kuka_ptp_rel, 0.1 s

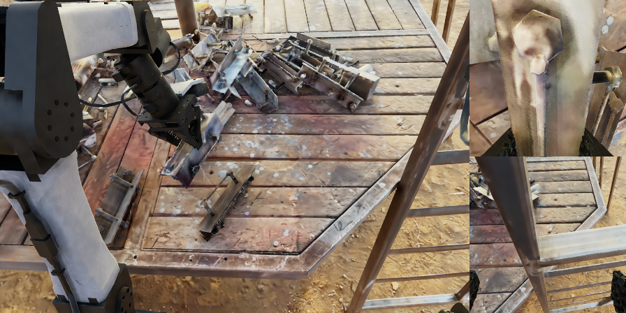R joints -18 51 64 -49 -16 -10, 272 -270 306, 83 2 -56, 1 -100 -2, 94. L joints 0 105 82 -70 20 18, 323 175 101, -6 -34 -94, -29 -89 35, 40. Camera -94 5 561, 64 13 -76, 12 -99 -7

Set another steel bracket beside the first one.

L: PTP_REL {A1 -1.43, A2 2.49, A3 3.19, A4 -0.48, A5 -0.10, A6 -0.15}
L: GRIP(0.0)
